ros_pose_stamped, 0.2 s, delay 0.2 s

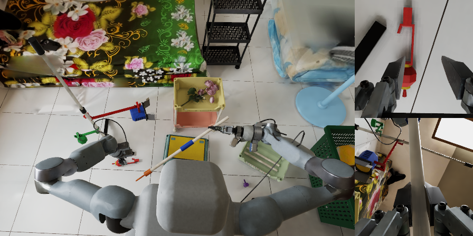R 424 -122 528, 10 99 -3, -35 6 93, 15. L 339 364 118, -1 -14 -99, -95 -30 5, 46. Camera -48 40 1535, 45 1 -89, 6 -100 2
right_pose: {position: {x: 0.4235, y: -0.1218, z: 0.5278}, orientation: {x: -0.094, y: 0.711, z: 0.679, w: 0.160}}
right_gripper: {position: 0.0148}
left_pose: {position: {x: 0.3386, y: 0.3635, z: 0.1176}, orientation: {x: 0.804, y: -0.590, z: 0.040, w: 0.060}}
left_gripper: {position: 0.0455}

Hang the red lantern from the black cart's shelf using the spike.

right_pose: {position: {x: 0.4236, y: -0.1218, z: 0.5281}, orientation: {x: -0.094, y: 0.710, z: 0.679, w: 0.160}}
right_gripper: {position: 0.0000}
left_pose: {position: {x: 0.3493, y: 0.3677, z: 0.0853}, orientation: {x: 0.784, y: -0.619, z: 0.033, w: 0.023}}
left_gripper: {position: 0.0456}
